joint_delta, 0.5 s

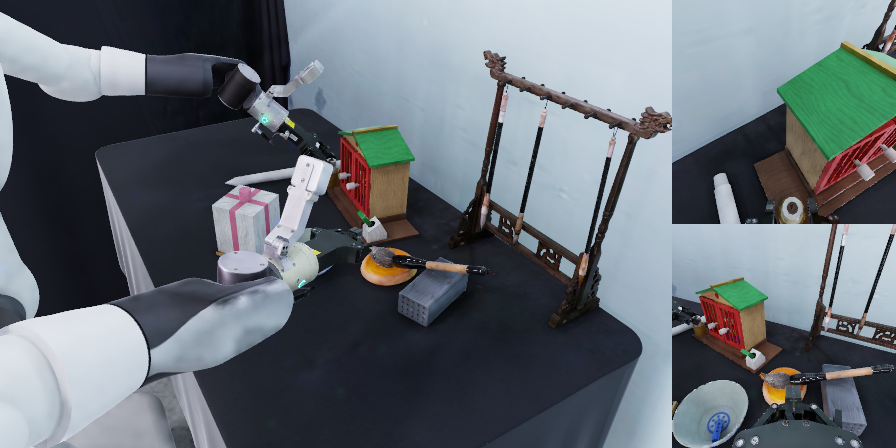R joints 22 62 -54 -101 57 -9 -8, 519 -197 150, 86 47 -21, 48 -88 1, 0. L joints -51 30 50 -48 -38 27 -25, 669 212 68, 65 -41 -64, -53 -85 1, 39. Camera 178 -813 621, 38 75 -54, 90 -45 0

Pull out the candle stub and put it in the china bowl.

L493491503514503498498475
